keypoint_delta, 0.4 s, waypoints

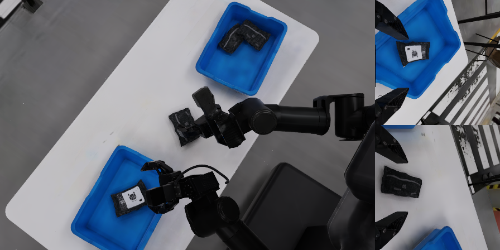R 6 1203 385, -44 79 42, 79 11 61, 104. L -138 1166 144, -70 71 6, -20 -28 94, 104. Camera 1298, 0 96 28, 100 0 0

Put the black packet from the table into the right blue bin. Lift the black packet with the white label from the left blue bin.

R482506502518518497525507490 L486502507505521484528512488
